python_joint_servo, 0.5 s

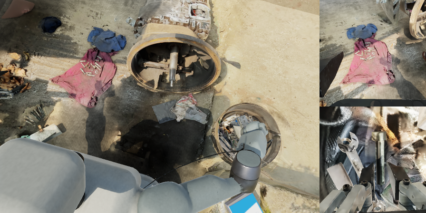R joints -14 40 -74 33 53 -17 -46, 379 -561 53, -3 11 -99, 58 -81 -10, 19. L joints 135 -52 -111 -122 -51 34 51, 295 461 545, 75 -29 -59, -36 -93 0, 101. Camera 138 -189 1389, 23 6 -97, 27 -96 0
right.servo_j([-0.243, 0.693, -1.289, 0.573, 0.921, -0.289, -0.804])
right.gripper.move(0.019)
left.servo_j([2.352, -0.904, -1.935, -2.124, -0.898, 0.592, 0.896])
left.gripper.move(0.101)

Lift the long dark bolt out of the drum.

right.servo_j([-0.262, 0.723, -1.287, 0.519, 0.926, -0.271, -0.815])
right.gripper.move(0.016)
